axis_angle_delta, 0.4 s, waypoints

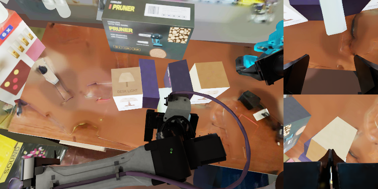R 431 -334 227, 50 10 -86, -71 -52 -48, 0. L 227 -87 173, 70 1 -71, 1 -100 0, 87. Camera 115 -19 708, 37 4 -93, 11 -99 0

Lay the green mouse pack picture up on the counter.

right position: -0.8 0.0 -4.1; rotation: 0.68 0.57 -0.46 18.5
left position: 3.6 -1.7 -2.8; rotation: 0.21 -0.68 0.70 4.8
